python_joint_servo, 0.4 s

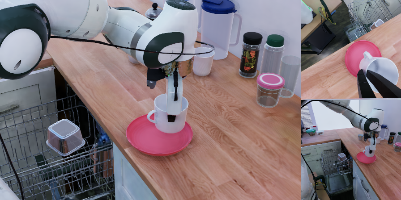R joints -5 -2 2 -124 5 126 -90, 546 -15 108, 3 8 -100, 76 64 8, 6. Camera -201 -610 798, 62 56 -55, 67 -74 0
arm.servo_j([-0.094, -0.036, 0.038, -2.162, 0.093, 2.206, -1.579])
arm.gripper.move(0.006)

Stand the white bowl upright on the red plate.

arm.servo_j([-0.077, -0.123, 0.063, -2.268, 0.048, 2.253, -1.530])
arm.gripper.move(0.001)
